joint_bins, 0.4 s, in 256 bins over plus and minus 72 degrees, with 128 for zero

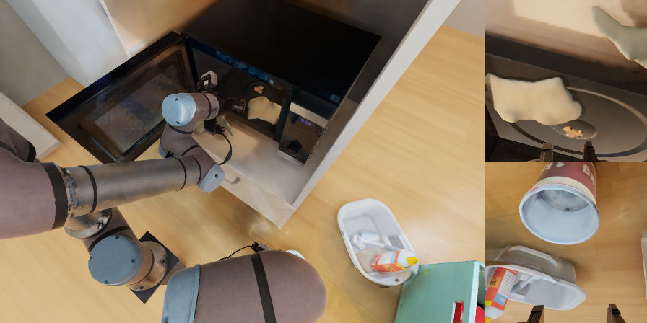R joints 138 -44 147 -211 -140 58, 300 -76 199, 71 -37 -60, 37 92 -14, 57. L joints 78 -86 131 -187 -81 -21, 601 351 489, 81 -1 -59, -14 97 -20, 29. Camera 152 7 1094, 38 28 -88, 59 -81 0

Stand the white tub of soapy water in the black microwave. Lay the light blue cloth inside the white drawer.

130 145 123 113 132 114 122 128 128 128 128 128 128 82
